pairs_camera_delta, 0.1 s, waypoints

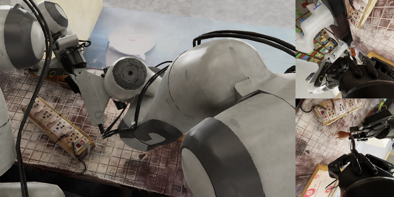R -113 -25 940, -23 7 97, -32 -95 0, 11. L -177 4 955, 47 88 -13, 44 -11 89, 40. Camera 953, 0 -58 -82

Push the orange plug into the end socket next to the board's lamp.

R: rotation rx=+0.3 ry=+0.0 rz=-0.6 grip=-11 | L: position x=+14 y=+28 z=-4 rotation rx=+1.4 ry=+0.7 rz=+0.1 grip=-1
